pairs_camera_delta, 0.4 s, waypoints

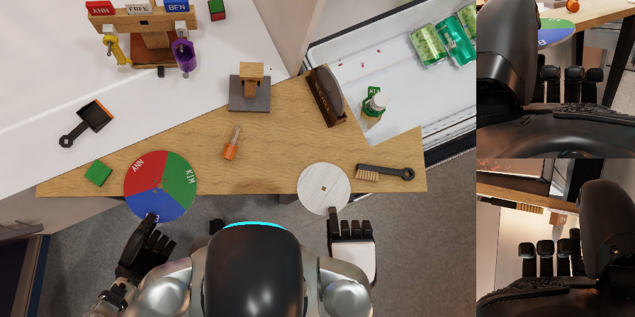R 203 131 857, -45 -64 63, -14 -64 -75, 33, tips -65 75 186, -70 126 191, -56 85 122, -74 95 116, -93 101 109. L -188 130 868, 26 -97 1, -3 -2 -100, 36, tips -25 -67 197, -26 -124 202, -29 -83 134, -49 -87 131, -70 -93 128. Camera 878, 0 -18 -98

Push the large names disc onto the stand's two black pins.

R: position x=+0 y=+0 z=+0 grip=-2 thumb thumb_x=+0 thumb_y=+0 thumb_z=+0 index index_x=+0 index_y=+0 index_z=+0 | L: position x=+0 y=-8 z=-2 rotation rx=+0.2 ry=+0.9 rz=-0.2 grip=-2 thumb thumb_x=+0 thumb_y=+0 thumb_z=+0 index index_x=+0 index_y=+0 index_z=+0
